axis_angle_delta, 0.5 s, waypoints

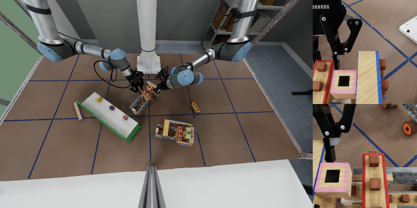R 440 -64 149, 31 40 -86, 79 -61 1, 32. L 428 54 178, -35 -46 -82, -79 61 0, 44. Camera 857 1 809, -41 7 -91, 6 100 5

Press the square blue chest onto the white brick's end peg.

right position: 0.1 0.0 0.0; rotation: 0.64 -0.42 0.64 0.5; gripper: 0.0
left position: 0.3 -0.3 -0.1; rotation: 1.00 -0.03 0.03 0.5; gripper: 0.4
